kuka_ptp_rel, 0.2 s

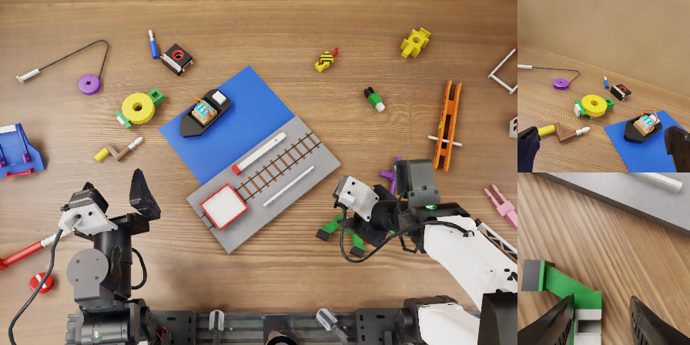R joints 4 76 24 -20 -29 -53, 216 -148 35, 23 51 -83, 89 -46 -4, 41. L joints 6 2 1 -5 -1 -16, 243 277 183, 99 12 -11, 15 -95 28, 90. Camera 29 21 890, 31 1 -95, -1 -100 -1

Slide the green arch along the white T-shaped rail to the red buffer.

R: PTP_REL {A1 0.26, A2 -0.03, A3 0.14, A4 -0.03, A5 -0.07, A6 0.35}
R: GRIP(40.5)
